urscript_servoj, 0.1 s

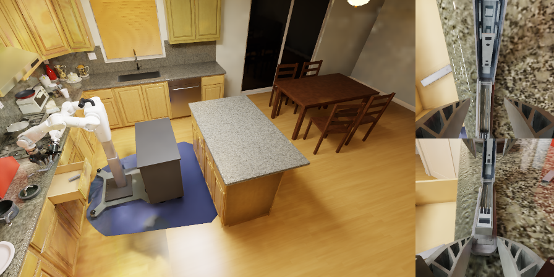R joints -3 -79 -25 -77 84 3 13, 442 259 7, 12 86 -50, 99 -14 -1, 27. L joints 135 58 -101 -74 128 8 65, 464 357 71, 0 1 -100, 99 -14 0, 36. Camera -608 2021 1444, -22 -74 -64, -96 28 0
servoj([-0.0594, -1.3746, -0.4347, -1.3489, 1.4601, 0.0533, 0.2337]) # right
rq_move(174) # right
servoj([2.3633, 1.0173, -1.7551, -1.2968, 2.2320, 0.1433, 1.1302]) # left
rq_move(147) # left

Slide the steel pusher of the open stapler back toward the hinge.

servoj([-0.0580, -1.3726, -0.4371, -1.3526, 1.4604, 0.0586, 0.2267]) # right
rq_move(255) # right
servoj([2.3370, 1.0544, -1.7781, -1.3785, 2.2118, 0.0744, 1.1039]) # left
rq_move(160) # left
